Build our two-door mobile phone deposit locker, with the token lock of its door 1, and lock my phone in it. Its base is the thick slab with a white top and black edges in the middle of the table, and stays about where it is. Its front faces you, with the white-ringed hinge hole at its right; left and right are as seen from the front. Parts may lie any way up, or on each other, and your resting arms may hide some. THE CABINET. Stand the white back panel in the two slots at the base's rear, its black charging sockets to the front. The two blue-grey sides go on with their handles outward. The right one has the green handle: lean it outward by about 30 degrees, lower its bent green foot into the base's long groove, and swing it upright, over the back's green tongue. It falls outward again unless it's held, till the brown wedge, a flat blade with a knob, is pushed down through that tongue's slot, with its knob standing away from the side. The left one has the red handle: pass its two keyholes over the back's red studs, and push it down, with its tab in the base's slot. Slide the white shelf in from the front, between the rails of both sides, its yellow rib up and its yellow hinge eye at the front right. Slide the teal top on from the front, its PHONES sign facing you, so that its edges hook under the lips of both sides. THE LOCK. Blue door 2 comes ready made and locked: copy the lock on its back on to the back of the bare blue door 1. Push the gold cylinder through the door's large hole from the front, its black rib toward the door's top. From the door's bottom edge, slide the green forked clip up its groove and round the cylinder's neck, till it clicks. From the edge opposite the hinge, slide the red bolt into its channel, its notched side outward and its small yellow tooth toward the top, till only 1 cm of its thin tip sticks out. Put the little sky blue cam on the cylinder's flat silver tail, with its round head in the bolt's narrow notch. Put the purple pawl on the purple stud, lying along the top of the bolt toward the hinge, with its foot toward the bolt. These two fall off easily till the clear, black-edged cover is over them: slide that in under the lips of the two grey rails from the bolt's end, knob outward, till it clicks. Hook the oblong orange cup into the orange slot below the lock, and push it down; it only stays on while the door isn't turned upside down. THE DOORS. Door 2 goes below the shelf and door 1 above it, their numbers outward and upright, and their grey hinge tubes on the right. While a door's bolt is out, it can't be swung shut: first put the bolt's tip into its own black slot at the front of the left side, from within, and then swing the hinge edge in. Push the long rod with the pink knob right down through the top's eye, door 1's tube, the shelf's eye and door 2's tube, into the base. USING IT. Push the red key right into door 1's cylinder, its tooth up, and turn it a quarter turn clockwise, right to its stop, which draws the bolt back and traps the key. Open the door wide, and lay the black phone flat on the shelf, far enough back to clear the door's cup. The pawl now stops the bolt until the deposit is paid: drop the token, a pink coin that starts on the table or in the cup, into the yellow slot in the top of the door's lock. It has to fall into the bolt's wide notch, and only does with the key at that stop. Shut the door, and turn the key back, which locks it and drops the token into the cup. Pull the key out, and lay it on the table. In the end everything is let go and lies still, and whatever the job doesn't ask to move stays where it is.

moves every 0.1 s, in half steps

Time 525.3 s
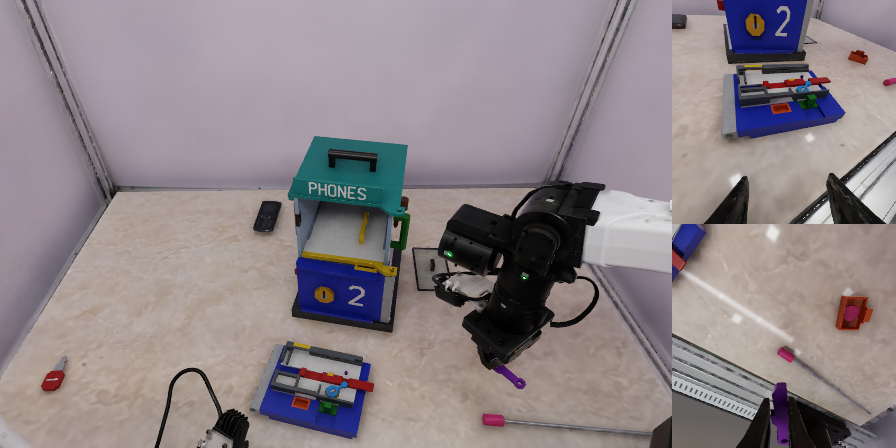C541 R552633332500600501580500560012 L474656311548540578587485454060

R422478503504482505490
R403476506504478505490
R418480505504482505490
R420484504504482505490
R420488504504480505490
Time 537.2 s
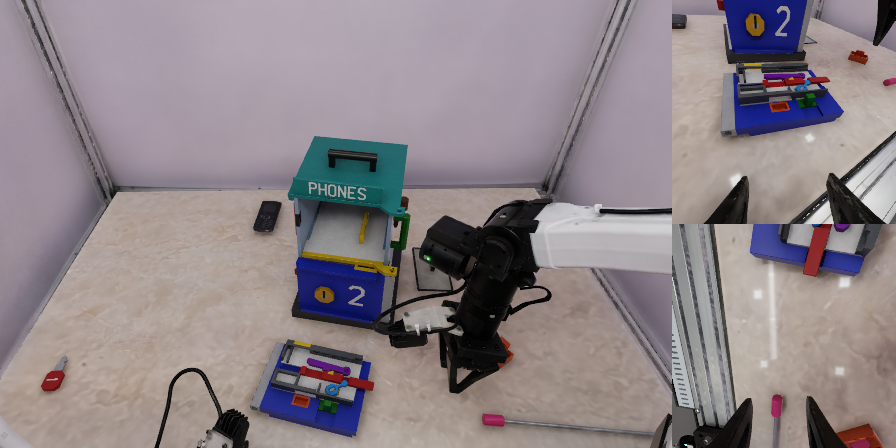C541 R543646333478595477498523597041 L474656311548540578587485454060

R545532501487486524500
R522518518489486529500
R505512540494488534500
R510518559491494537500
R507518552492496530500
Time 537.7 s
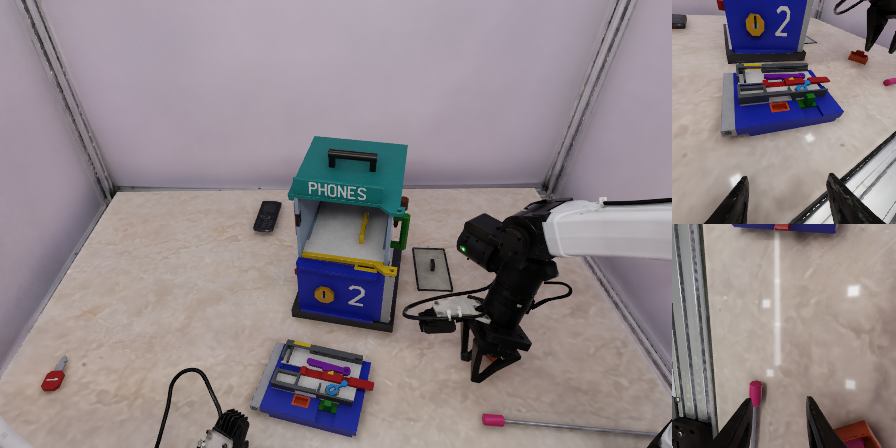C541 R553651341468590471498530595041 L474656311548540578587485454060

R493508556497494532500
R482496566505494533500
R482494584505498535500
R488496568505500529500
R489498567506500528500
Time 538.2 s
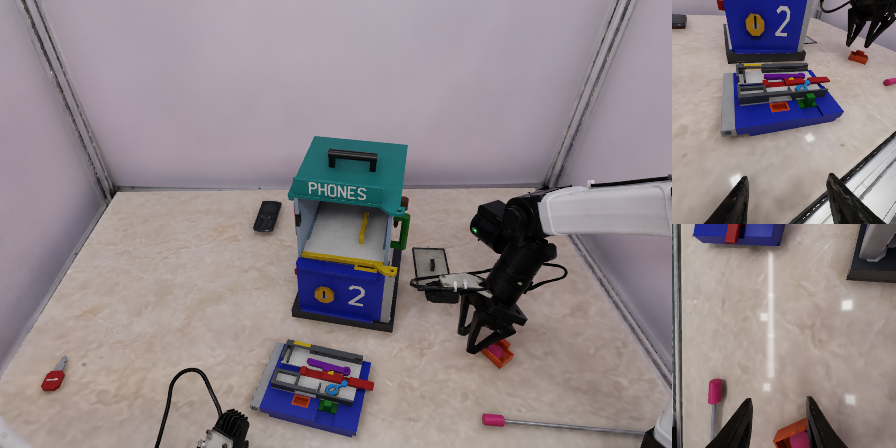C541 R554653355458586473497529596041 L474656311548540578587485454060

R489496567506500528500
R489496585510502531500
R490496569507502525500
R494496567510502526500
R492494568512502525500
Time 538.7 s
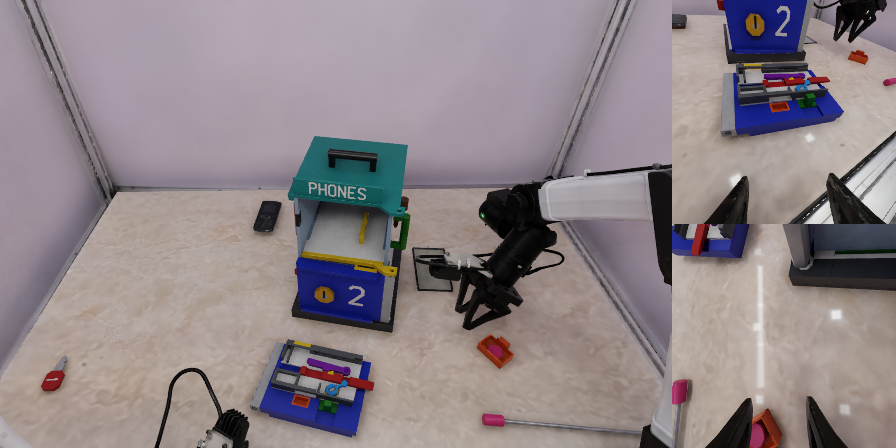C541 R555654368450584478498525597041 L474656311548540578587485454060

R493494585515502528500
R493496570512502525500
R496494571514502525500
R495492573516500525500
R498490589519502526500
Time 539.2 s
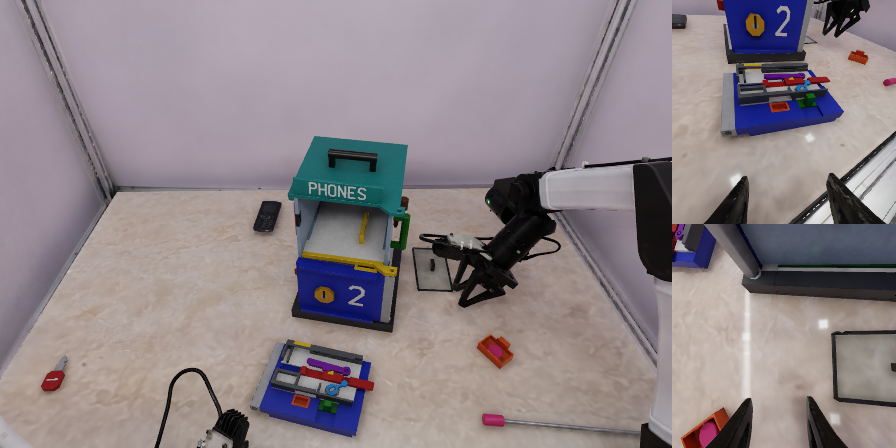C541 R557655382443581486501518598041 L474656311548540578587485454060

R496492572517502523500
R500490571517502523500
R498488572520500524500
R501484586523502525500
R501488572520500524500
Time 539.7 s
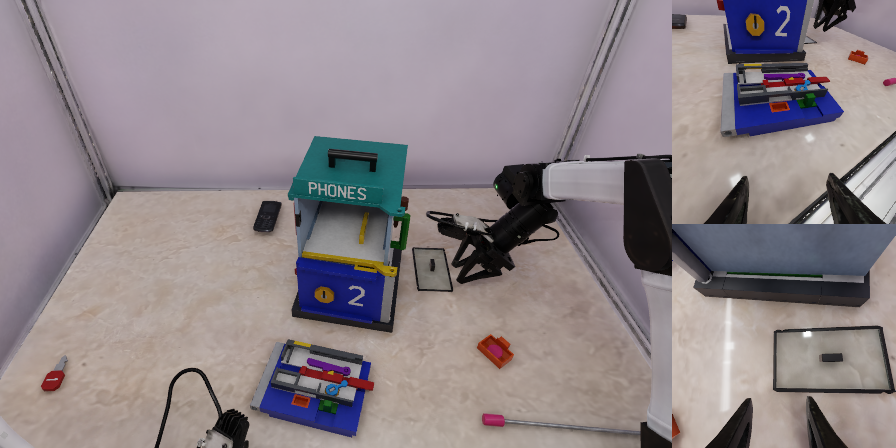C541 R560655396437578496504509600041 L474656311548540578587485454060

R496492562518500520500
R487494552518498520500
R482494551518498520500
R484494547517498518500
R487492535512498516500
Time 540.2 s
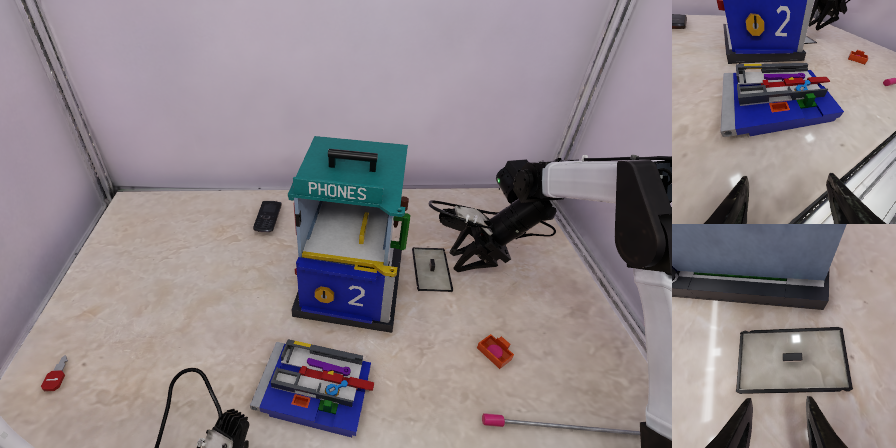C541 R560656404434575502506502600041 L474656311548540578587485454060

R482494524509498515500
R478498515507496514500
R474502510507496514500
R470506507504496514500
R470506507504496514500
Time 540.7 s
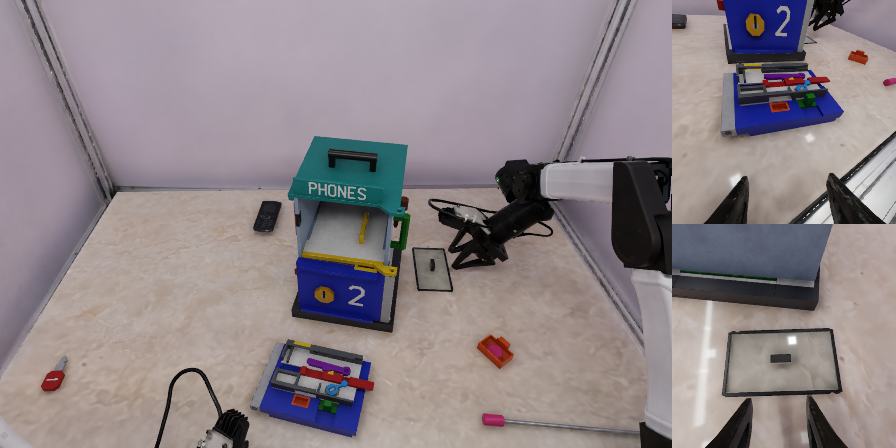C541 R560657407434575505506499600041 L474656311548540578587485454060

R468508502501496513500
R470504501501496513500
R473500499501498513500
R478498499501498513500
R479496499501498513500
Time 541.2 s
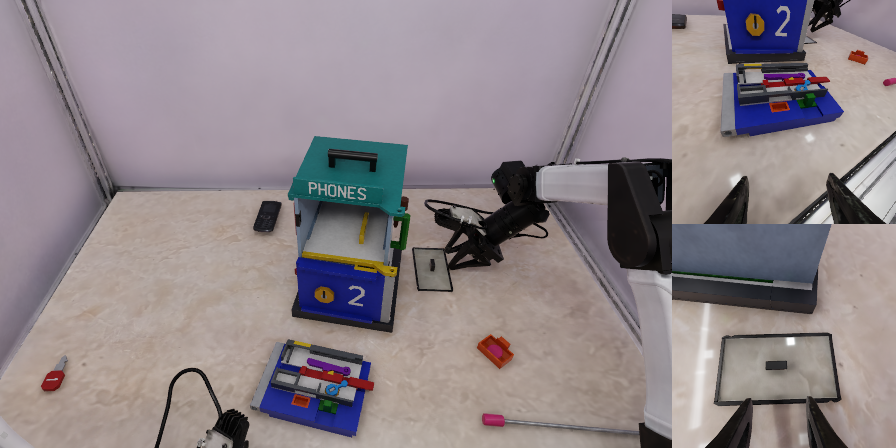C541 R558658408433574506506498600041 L474656311548540578587485454060

R480498494499496512500
R481498493499496512500
R483500492498496510500
R488502493499498507500
R492504493
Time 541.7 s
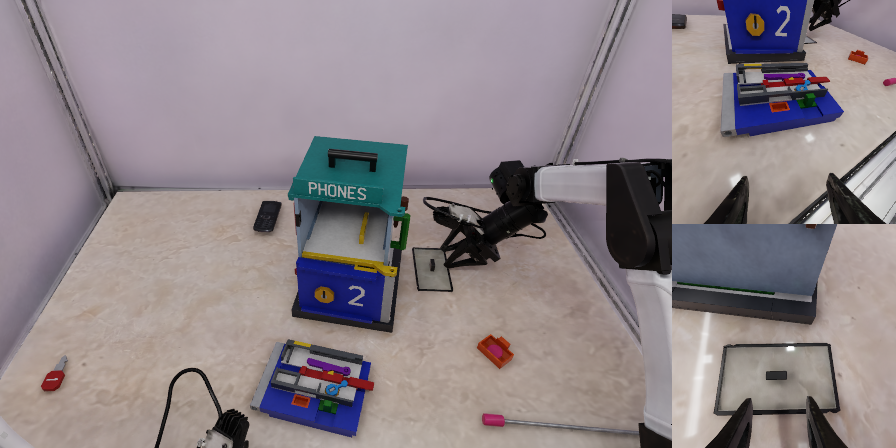C541 R556658408430571505505498600041 L474656311548540578587485454060

R497506495
R500504496
hold
hold
hold
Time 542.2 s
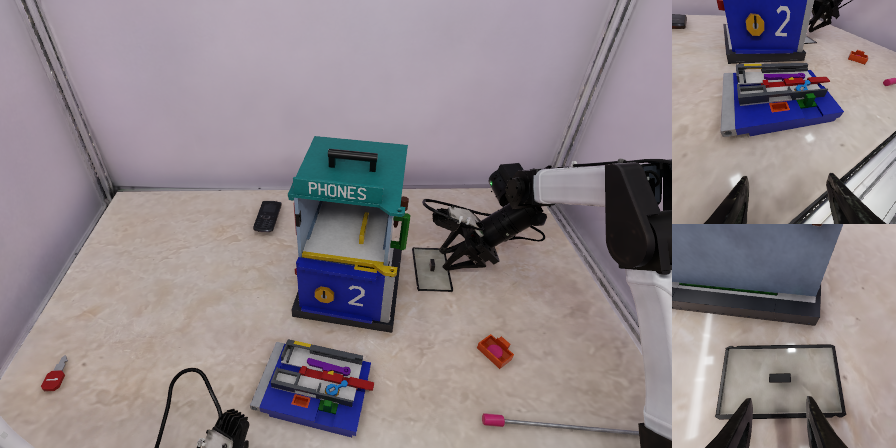C541 R556658407429571505505498600041 L474656311548540578587485454060

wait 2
R492508502
R484514503
R484516503
R481522502
R486524502
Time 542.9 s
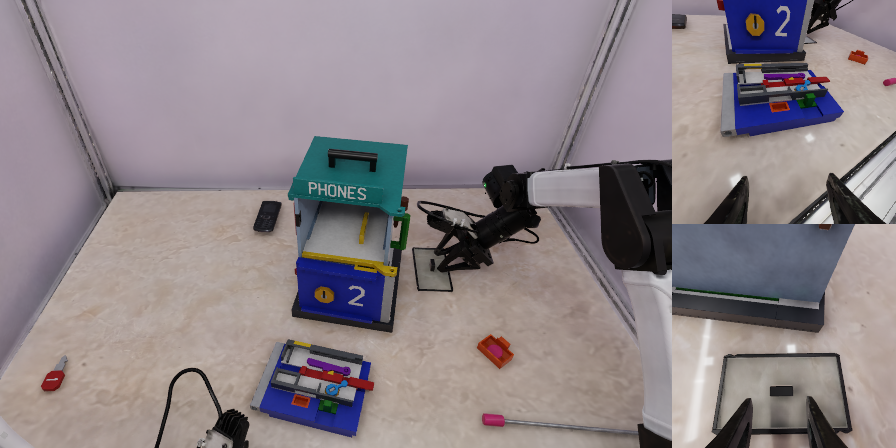C541 R553660407429570504504498600041 L474656311548540578587485454060

R489522505
R489520505
R489520505
R489522505
R493520503
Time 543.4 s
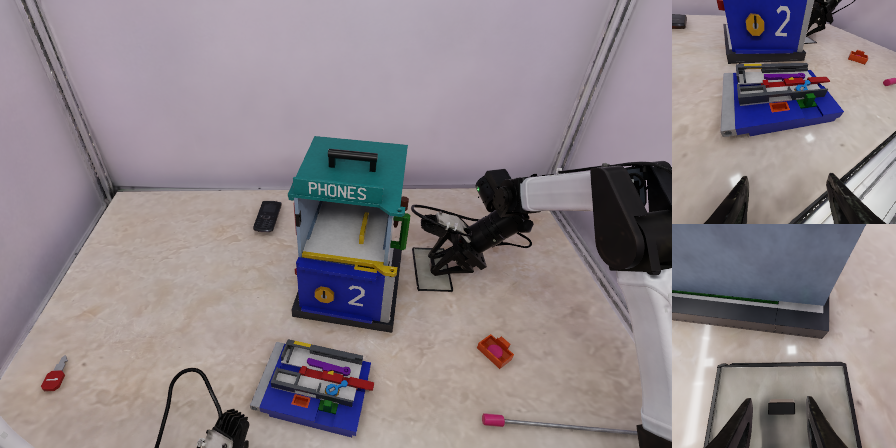C541 R550662407429570504504499600041 L474656311548540578587485454060

R497516504
R502512504
R504508505
R504508505
R504508505
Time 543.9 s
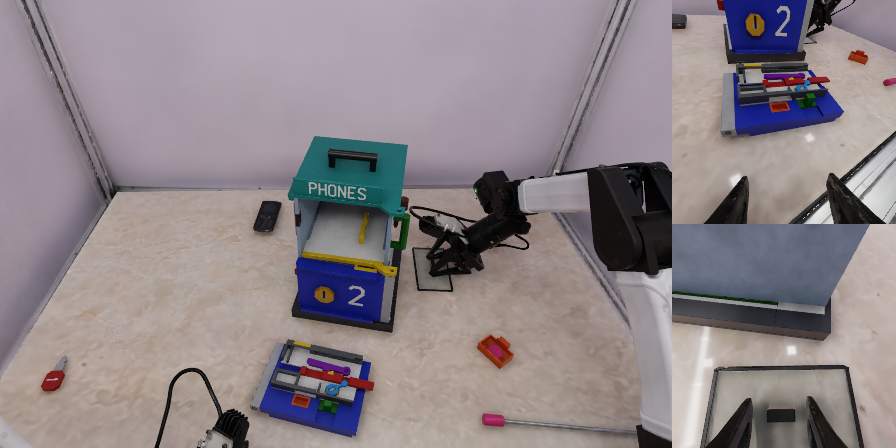C541 R549663407429570504505499600041 L474656311548540578587485454060

R504508503
R504506503
R504504503
R504504503
R504502503
R504502503
R504502503
R504502503
R504502503
R503502501
R503502501
hold
R501500502500498500460
R501502502500498500460
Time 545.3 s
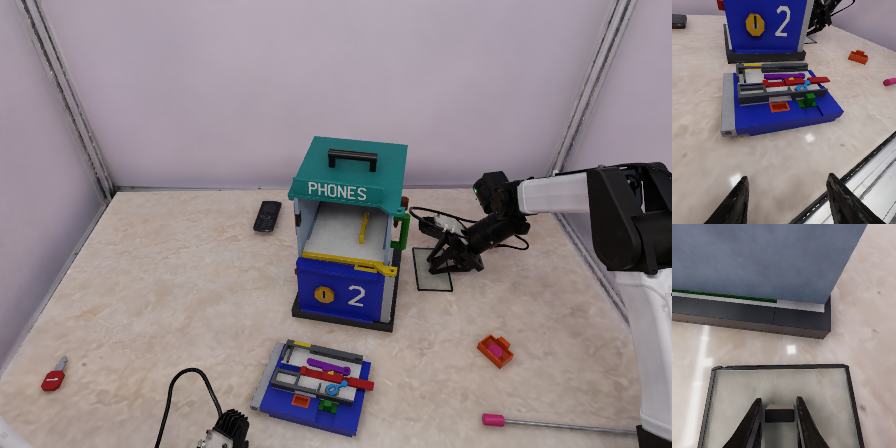C541 R549663407429570505505498600022 L474656311548540578587485454060

R501502502500498500475
R500502500501500502481
R500502500501500502481
R500502500501500502481
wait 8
R501504497
R501502497
R501502497
R498504496
R498504496
R500476496 L496486520500502509500
R501452497 L492470539499502516500
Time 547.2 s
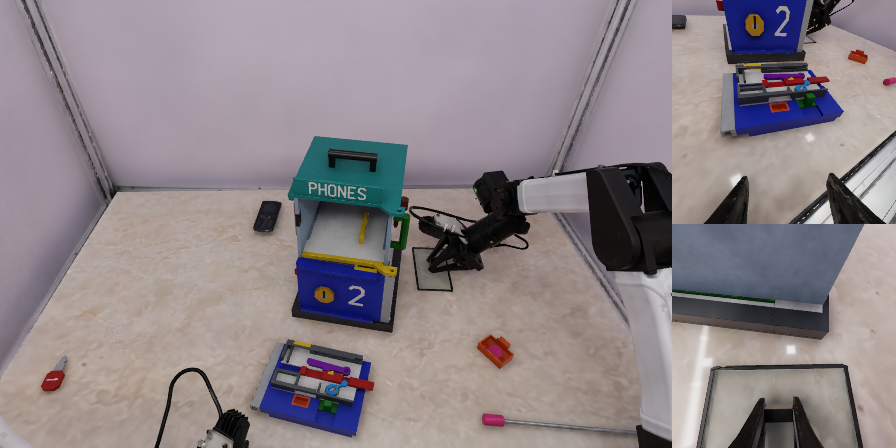C541 R549663408429570505505498600019 L474655312548541578587486454060

R502424495 L486458560497508526500
R501394497 L478456575496514535500
R501388497 L478476557496520539500
R505362496504502500490 L479496550499530545500
R508338498509504500490 L485510544499536549500
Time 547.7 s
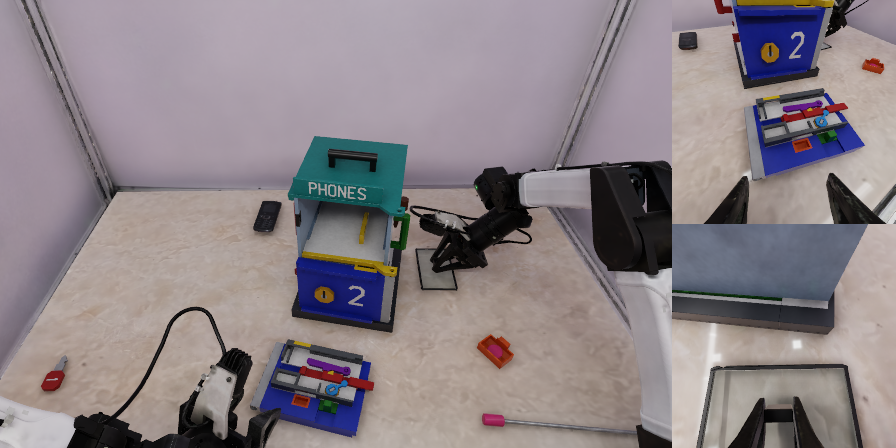C541 R551660406432574501505504600020 L471645326544547576588494452060

R504348503512504503490 L490514531499532540500
R501354506516504506490 L495510522499528531500
R510360493512510503490 L509506514500532524500
R521360479509516496490 L514502525504534522500
R532348469508520494490 L516494539507536519500
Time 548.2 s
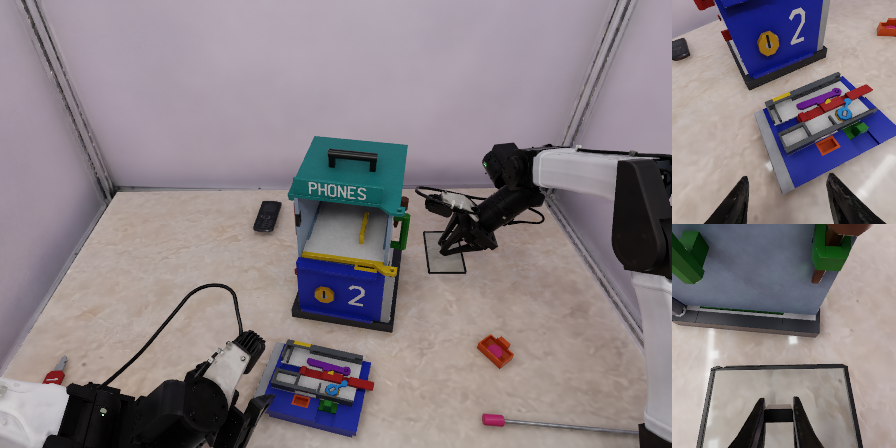C541 R553646405436576506509500600020 L469647333543556571581511442060

R527364472509516496490 L522488527505532511500
R529376458505520496490 L533480522509534505500
R530394446498524492490 L542476520512538501500
R535396433495528489490 L547472529515538499500
R526400448499522494490 L542476524514532496500
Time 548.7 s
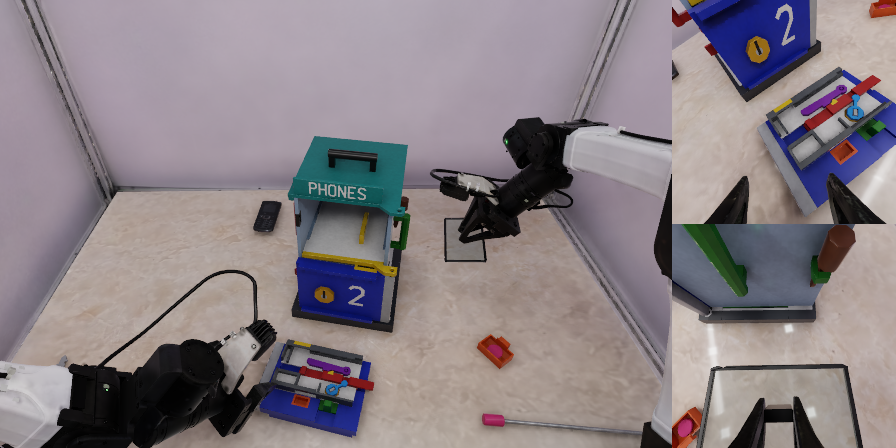C541 R559632398444582513520498598020 L470647339548558566570520431060

R524396442501524493490 L545474521515532495500
R524404434500528491490 L550468521518534492500
R527412421495532489490 L549466525520532491500
R526410410496536486490 L546466523520530491500
R523410408497538488490 L546464518519528489500
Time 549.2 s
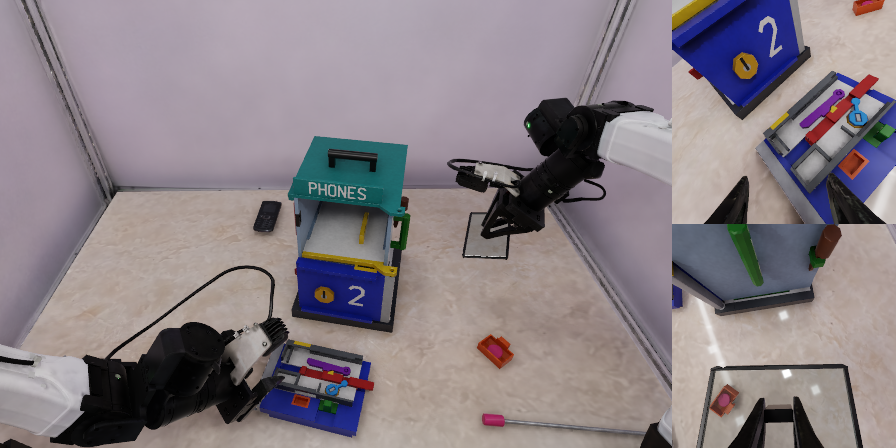C541 R565622388455587520535497594020 L474648343555555563559527424060

R520426416495536489490 L542462514516524488500
R521436413495540489490 L536462510512518488500
R524444409494546487490 L530464508509512487500
R520456424494538492490 L525466506507510486500
R519454423496542491490 L523466507507508486500
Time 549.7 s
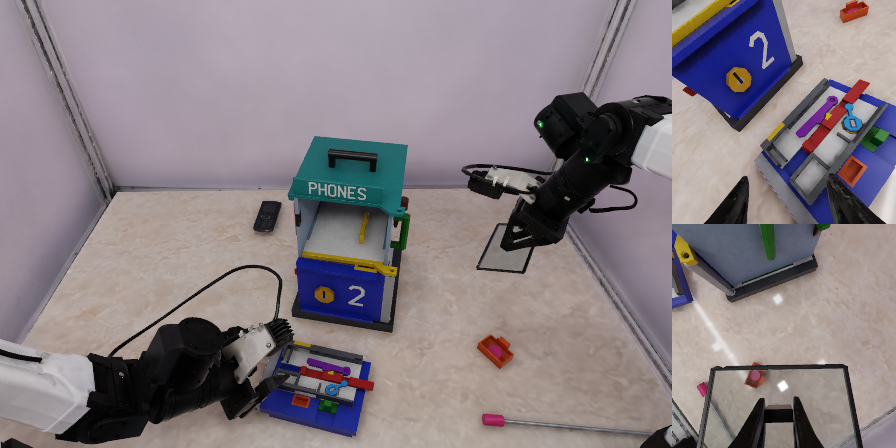C541 R568616374469592523553496585020 L476647343559553561555529421060

R522458425498546490490 L523468507505506487500
R522468415497554488490 L519472507504506489500
R522468410499556487490 L516478506503504492500
R523470421502562490490 L509486505
R524476429504564489490 L503496501
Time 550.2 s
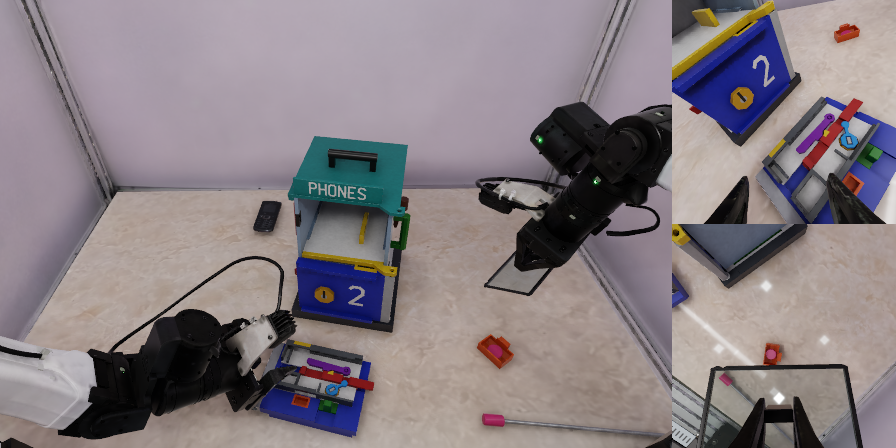C541 R569614360485595527572492569020 L479643344564548560554528420060

R520484440507566490490
R517486446509568491490 L497504499
R510488456514568493490 L497504499
R505488464520570495490 L497504499
R495490471525570497490 L498504501
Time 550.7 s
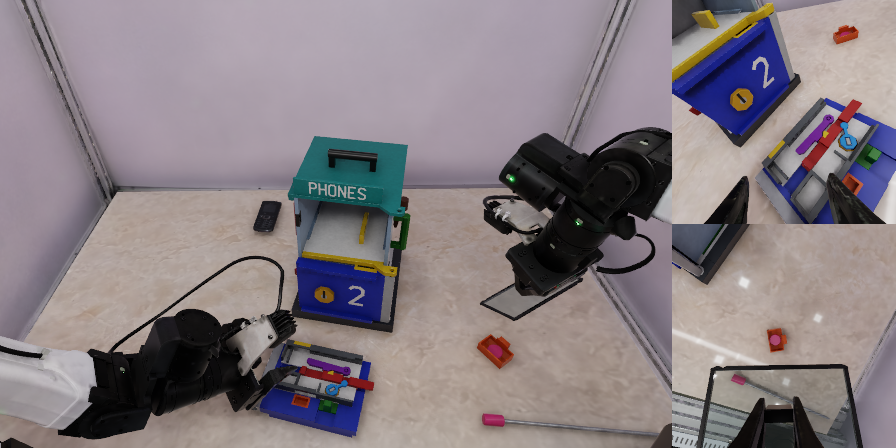C541 R567617351503595531589483543020 L479643344564548560554527420060

R488492479529570500490 L497504499
R474496486534568502490 L497504499
R461504492537566503490 L498504501
R448512493538560506490 L498504501
R440512495543556511490 L498504501
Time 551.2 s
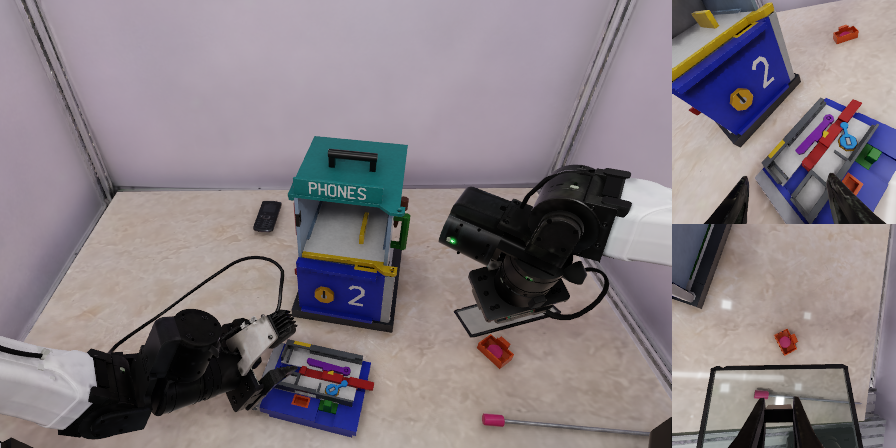C541 R557622346517589542596476513020 L479643344564548560554527420060

R445506501542548514490
R442504503541542516490
R439506502539536517490
R433508498538532520490
R447496500533526518490
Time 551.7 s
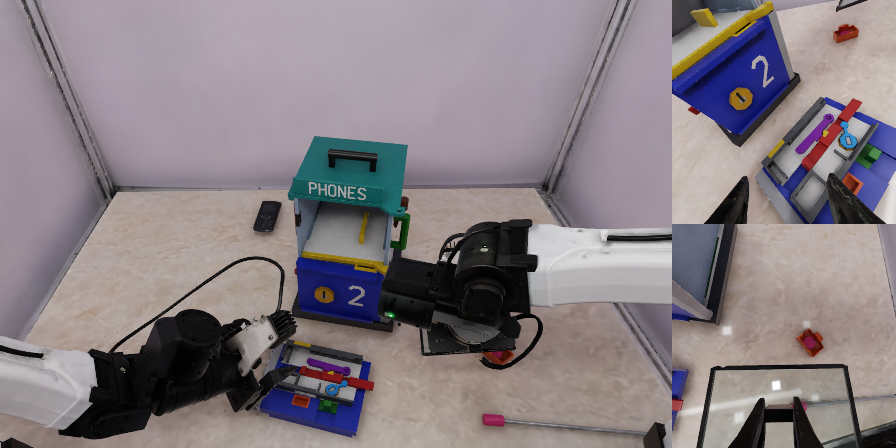C541 R544631342523582552597477493020 L479643344564548560554527420060

R445496501532522520490
R441496501532520520490
R427504495533518522490
R437494497527514520490
R437496497526514523490
